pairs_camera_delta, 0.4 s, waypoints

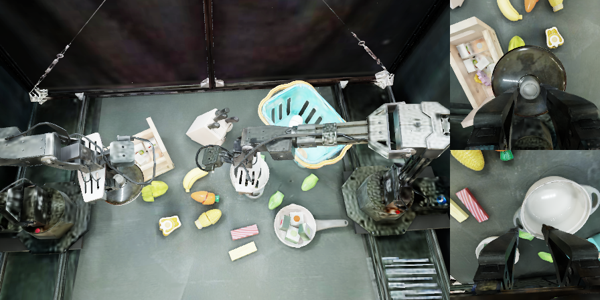R 67 84 922, 4 47 88, 13 -88 47, 30. L -261 72 811, 29 33 90, 20 90 -40, 26. Camera 973, 0 -42 -91

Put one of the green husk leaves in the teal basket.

R: position x=+68 y=-4 z=-4 rotation rx=-2.7 ry=-23.2 rz=-32.9 grip=+10 | L: position x=+0 y=+0 z=+0 grip=-5
